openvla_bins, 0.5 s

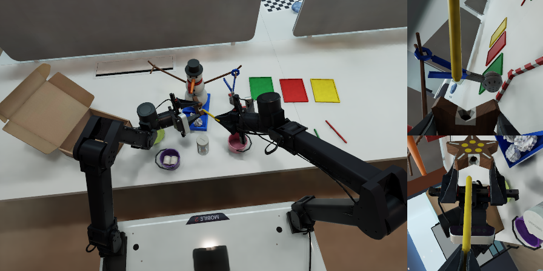R 48 -55 757, -82 -14 56, 22 83 52, 6. L -23 -96 865, 94 -32 15, 20 84 51, 48. Camera 824, -2 -49 -87

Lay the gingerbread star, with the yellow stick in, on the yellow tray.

128 128 129 127 128 128 0 128 128 128 128 128 128 10
